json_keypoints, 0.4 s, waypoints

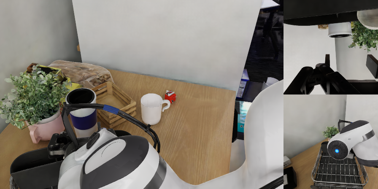R 725 69 228, 41 -85 -34, 91 41 6, 65. Camera 477 502 736, 19 -74 -64, -97 -25 0
{"arm": {"points": [676.1, 171.2, 268.6, 686.5, 51.9, 225.2, 763.7, 87.0, 230.4]}}

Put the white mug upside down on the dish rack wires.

{"arm": {"points": [679.7, 32.4, 290.4, 641.8, -59.5, 206.7, 741.1, -54.0, 215.3]}}
